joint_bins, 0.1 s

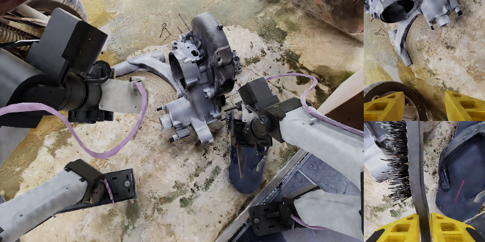R joints 13 81 34 -35 -9 24, 182 -117 185, 5 21 -98, 12 -97 -20, 10. L joints -42 55 72 -83 -4 64, 171 184 424, 40 -11 -91, -92 -5 -40, 39. Camera -35 12 899, 33 5 -94, 11 -99 -1

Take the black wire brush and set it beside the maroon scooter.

143 132 130 132 133 142 0 121 126 125 128 126 131 103
